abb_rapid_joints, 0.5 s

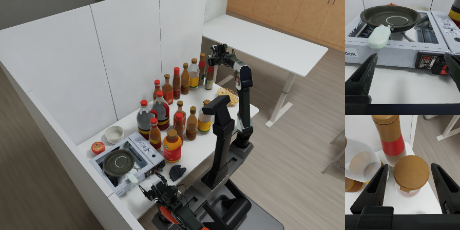R joints -25 111 -104 26 2 1, 462 -543 233, 75 -33 -57, -41 -91 0, 57. L joints -2 2 -2 5 1 -4, 128 334 109, 99 -2 -12, -1 -100 7, 92. Camera -372 650 1154, 50 -49 -71, -70 -72 0
T_ROB_R: MoveAbsJ [-25.1,111.5,-104.3,26.2,1.8,0.7], vmax, fine, tool0;
T_ROB_R: g_MoveTo 57.3;
T_ROB_L: MoveAbsJ [-2.0,1.8,-2.1,5.0,0.9,-3.8], vmax, fine, tool0;
T_ROB_L: g_MoveTo 91.6;

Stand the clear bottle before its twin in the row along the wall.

T_ROB_R: MoveAbsJ [-25.2,107.6,-101.8,27.7,2.0,0.5], vmax, fine, tool0;
T_ROB_R: g_MoveTo 58.4;
